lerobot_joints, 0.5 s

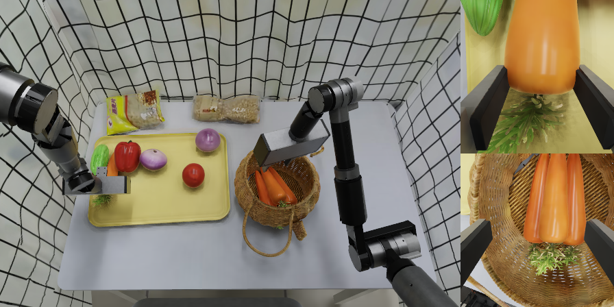R joints 141 -98 -102 -83 15 128 4, 490 -127 191, 5 15 -99, 35 -93 -13, 56. L joints 164 -109 -73 -96 39 10 120, 491 354 44, 36 16 -92, 9 -99 -14, 36. Camera 79 -8 981, 49 0 -87, 0 -100 0
{"right_j1.pos": 141.2, "right_j2.pos": -98.2, "right_j3.pos": -101.8, "right_j4.pos": -82.8, "right_j5.pos": 15.2, "right_j6.pos": 128.2, "right_j7.pos": 4.2, "right_grip.pos": 68, "left_j1.pos": 164.5, "left_j2.pos": -108.8, "left_j3.pos": -73.1, "left_j4.pos": -95.6, "left_j5.pos": 39.0, "left_j6.pos": 10.4, "left_j7.pos": 119.9, "left_grip.pos": 44}

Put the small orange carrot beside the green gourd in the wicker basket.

{"right_j1.pos": 141.2, "right_j2.pos": -98.2, "right_j3.pos": -101.8, "right_j4.pos": -82.8, "right_j5.pos": 15.2, "right_j6.pos": 128.2, "right_j7.pos": 4.2, "right_grip.pos": 69, "left_j1.pos": 164.2, "left_j2.pos": -108.6, "left_j3.pos": -73.5, "left_j4.pos": -97.5, "left_j5.pos": 32.3, "left_j6.pos": 11.5, "left_j7.pos": 126.8, "left_grip.pos": 27}
